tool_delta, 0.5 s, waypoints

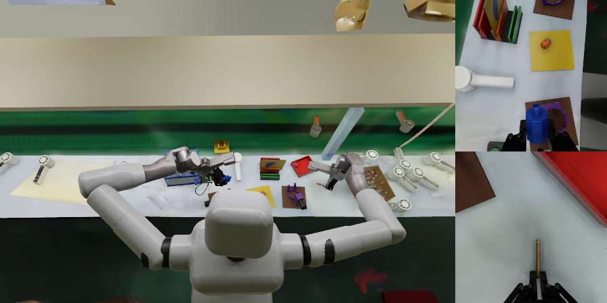R 517 1226 530, 0 100 1, 43 -1 90, 5. L -17 1072 499, 54 84 7, 17 -2 -99, 28. Camera 1234, 0 85 52, 100 0 0

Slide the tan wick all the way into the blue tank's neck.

R513504466497500495495 L489475505493497481472
